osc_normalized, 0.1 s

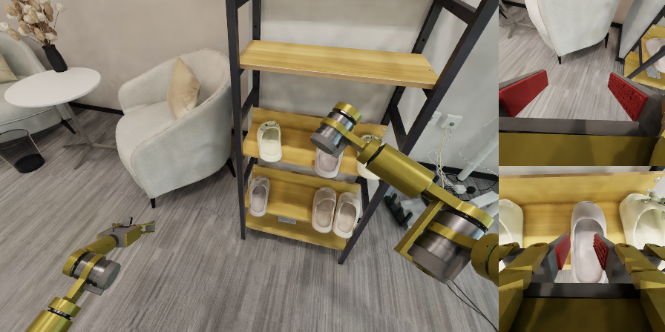R 739 -297 793, 63 -21 -75, -32 -95 0, 36. L 565 410 538, 74 -1 -67, 0 -100 1, 83. Base. Camera 61 -1 1341, 71 -1 -70, -1 -100 0

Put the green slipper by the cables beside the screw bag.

[-0.045, -0.234, 0.001, -0.002, 0.001, -0.019, 0.09, 0.000, 0.000, 0.000, 0.000, 0.000, 0.000, -1.00, 0.000, 0.000, 0.000]
